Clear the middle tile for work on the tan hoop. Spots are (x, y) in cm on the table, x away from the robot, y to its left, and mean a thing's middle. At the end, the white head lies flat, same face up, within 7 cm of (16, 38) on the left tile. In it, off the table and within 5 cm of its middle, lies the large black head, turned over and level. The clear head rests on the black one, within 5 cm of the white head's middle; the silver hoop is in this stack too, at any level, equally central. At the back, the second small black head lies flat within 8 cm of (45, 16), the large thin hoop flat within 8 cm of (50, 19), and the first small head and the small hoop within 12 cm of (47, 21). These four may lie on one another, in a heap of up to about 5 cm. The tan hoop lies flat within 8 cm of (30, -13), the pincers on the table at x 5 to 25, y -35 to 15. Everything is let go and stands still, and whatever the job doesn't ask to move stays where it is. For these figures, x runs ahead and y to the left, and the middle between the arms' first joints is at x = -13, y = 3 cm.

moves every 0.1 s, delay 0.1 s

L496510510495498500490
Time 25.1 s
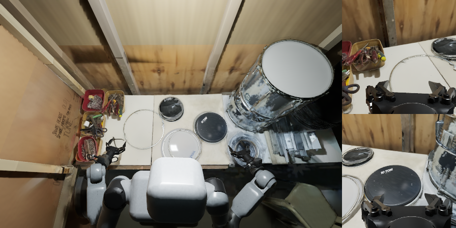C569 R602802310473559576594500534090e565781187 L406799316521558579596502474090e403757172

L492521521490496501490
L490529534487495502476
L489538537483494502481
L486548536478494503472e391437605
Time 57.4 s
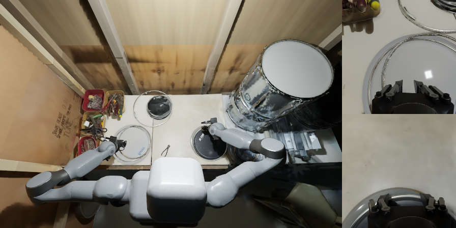C569 R565844350496594534599498515070e619712278 L401833321509591540598498481026e349712238

R487501466500492500500 L457510511502494501500
R487501466499492500500 L482519508e499504514
R487500467499492500500 L499515501
R487500467499492500500 L498505500
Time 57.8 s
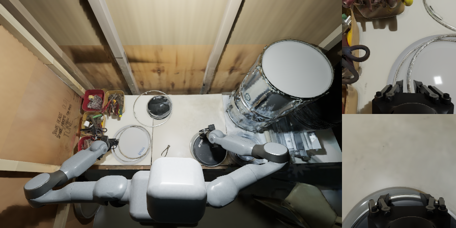C569 R559844338492594534596498527070e622712273 L388838324507590542599499487025e349710236

R487501466499492500500 L498499502
R487501466499492500500 L499499502
R488500468499493500500
R489501469499494500500
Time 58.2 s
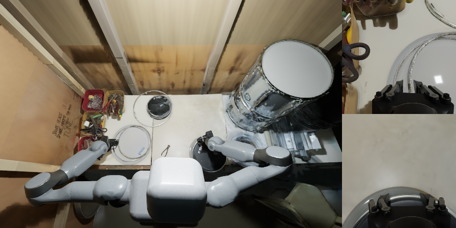C569 R554844326489594533592498538070e623712269 L387838324506591542599499487025e349711237

R494501481499497501500
R498501491
R501500498
hold
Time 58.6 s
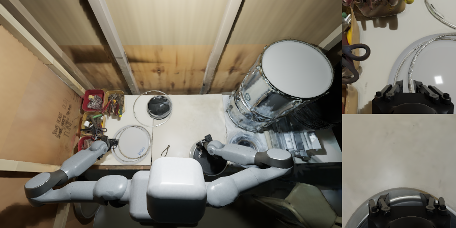C569 R552844321487594532591499542070e624712267 L387838324506590542599499487025e349711237

Re499498503
Re499498503
hold
hold
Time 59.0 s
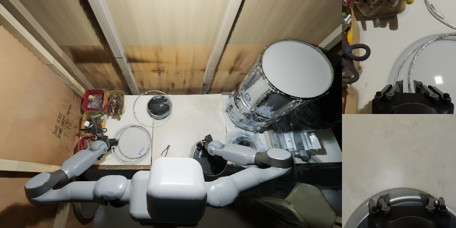C569 R552844320487594532591499542070e624712267 L387838324506590542599499487025e349711237

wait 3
L501502500
L502504501
L502506501
L501505500
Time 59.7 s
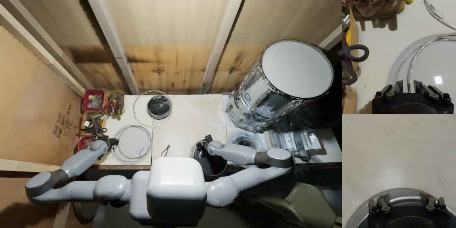C569 R552844320487594532591499542070e624712267 L388839325507590543599499487025e349712238

L500506499
L499507499
L500507498
L500505498
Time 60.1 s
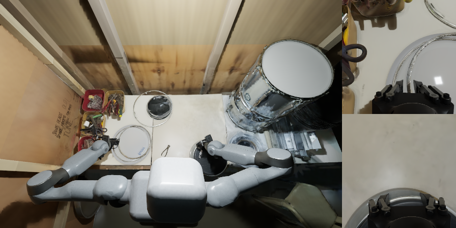C569 R552844320487594532591499542070e624712267 L388841326507590542599499487025e349713239

L500506498
L499507498
L499507498
L499506499
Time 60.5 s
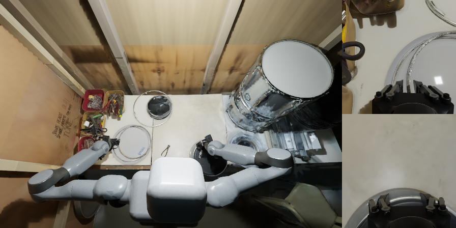C569 R552844320487594532591499542070e624712267 L388843325507590542599499487025e349713240

L499506499
L499506498
L499505498
L500504498
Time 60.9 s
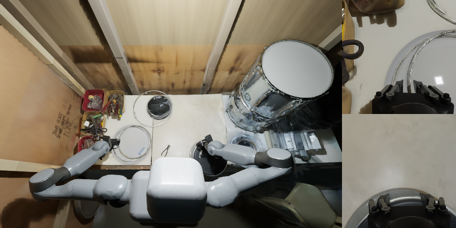C569 R552844320487594532591499542070e624712267 L388844326506590542599499487025e349714241

L500504498
L500504498
L499504498
L499504498
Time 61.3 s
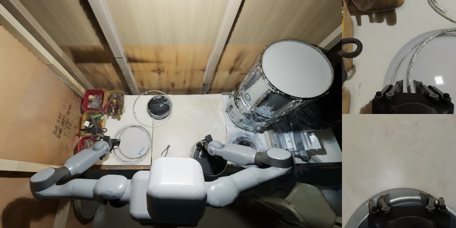C569 R552844320487594532591499542070e624712267 L388846326507590542599499487025e349715242

L499505498
L500500500
L500500500
hold
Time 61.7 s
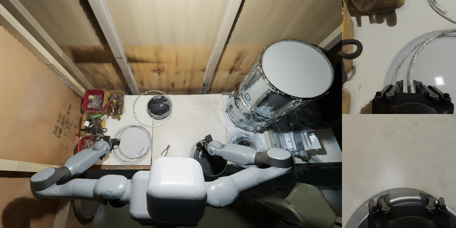C569 R552844320487594532591499542070e624712267 L388846326506590543599499487024e349715242

hold
hold
R499500495 L500501500501500500476
R499500491 L500501500501500500476
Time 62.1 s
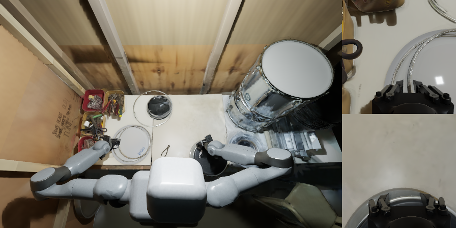C569 R551844320486594532591499542070e625711266 L388846327506590543599499487014e349715242

R499487496 L500501498500500500486
R499474503 L500500498500500500495
R498467496507497499500 L500501499500500500495
R500469483514493498500 L500501499500500500495
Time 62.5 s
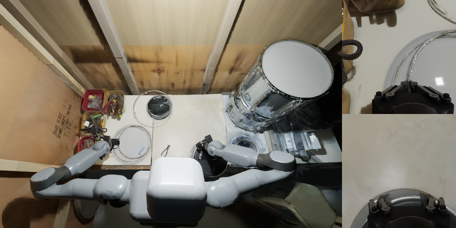C569 R551838319487593533590497543070e626711260 L388846327506590543599499487006e349715242

R501482455517491498492 L502488499
R504489443520490497492 L503476500
R505495430520490497490 L509465507
R506496427521490497494e492487413 L514462510
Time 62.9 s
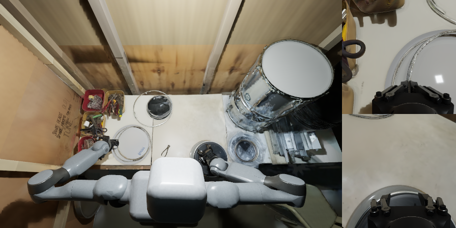C569 R550829307484581556581479554063e630713234 L388841325506591542599500487006e349713240

R507500425521489493493e494489454 L533473515
R508503423521489490495e495500474 L548485521
R504509429518490486495 L564492523
R504511442516493482500 L563495523
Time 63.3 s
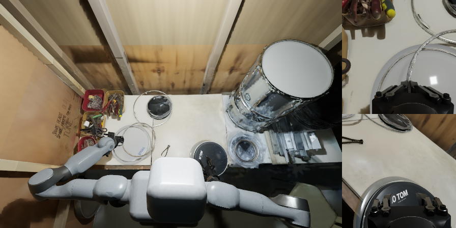C569 R551826284481562577568452556054e626712213 L402833329505591542599500488006e350716244

R504509457517496482500e449515388 L565497524
R509510460517499482500e435511392 L564496524
R513512458517499481500 L563496524e520542542
R511511458517498481500 L562496524e525544541
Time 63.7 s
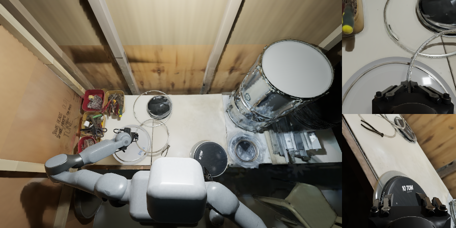C569 R550827266485543589545423545053e609719180 L428833337505590542599500487006e355729263

R506513460517497482494e442522453 L562499522
R505515463517496482494e445529463 L561499524
R507525476517500481495 L560498525
R506534487517502482500 L559497526
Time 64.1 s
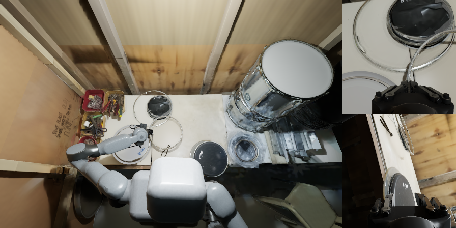C569 R552832251488519597516403521047e585732163 L456834345506591542599500486006e371746283

R501535498515503486500 L559498525
R500534502512503488500e448555501 L559498525
R499520503506502493500e457530497 L558498525
R504509501501503498500 L558498525
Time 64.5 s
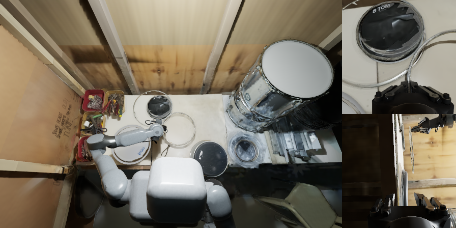C569 R552842250491504600500400504046e571749162 L479834352506590542599500486006e388755296

R503502499 L549498522
R501501499e482500494 L540498520
Re482499494 L519498514
R504501498 L505497507
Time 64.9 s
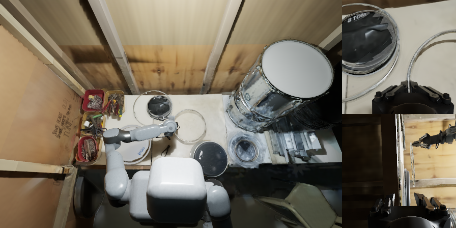C569 R552844251492504600500400504046e565752161 L498834358507590543599499486006e406759305

R500501498 L498497504
L500497504
L500497504
L500497503
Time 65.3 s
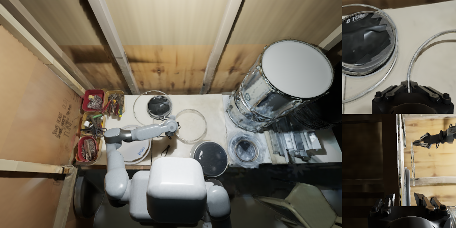C569 R553844251493504600499400504046e563751160 L498834359506590543599500486006e407759305

L501497502
L500498501
hold
hold
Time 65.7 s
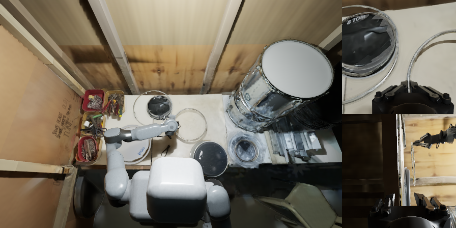C569 R553844250493504600499400504046e562752160 L498833359506590543599499487006e407759305

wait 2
R501500508 L500511501
R502500515 L499523501
R501497520e492503499 L497529499
R500497521e490504499 L497527497
R500497520 L498520499
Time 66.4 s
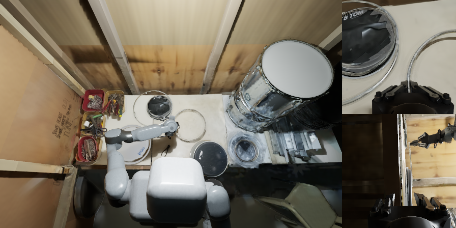C569 R553845255492505600499400505046e561752160 L498840360507590543599499487006e408760304

R499497520 L499516498
R499497520 L500509498e501497503
R499497520 L501505498e501495504
R499497520
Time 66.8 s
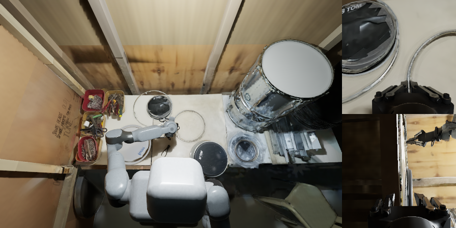C569 R552845263493505600500400505046e560754161 L497845360506590543599499487006e408761304

R499497519
R500497513 L500502498
R501497506 L500502499
R501498503
